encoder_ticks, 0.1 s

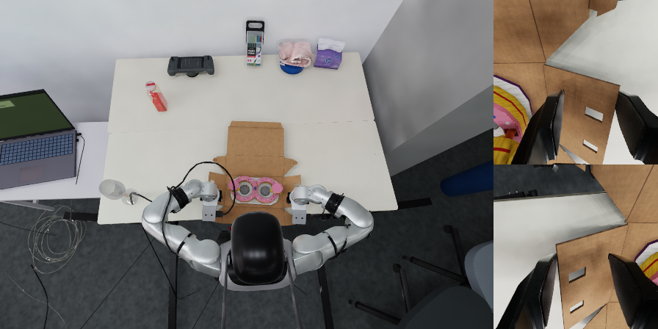R joints -57 -79 60 -29 -22 -31 77, 188 -172 46, 1 -8 -100, 10 99 -8, 42. L joints -82 71 -86 -17 23 -39 -65, 212 151 43, 1 7 -100, 7 100 7, 42. Camera 34 27 1016, 31 -1 -95, -4 -100 0
1405,1154,2735,1724,1800,1695,2925,42,1119,2858,1066,1855,2309,1606,1304,42

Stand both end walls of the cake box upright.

1373,1178,2723,1697,1859,1724,2948,29,1089,2841,1082,1827,2245,1631,1282,30
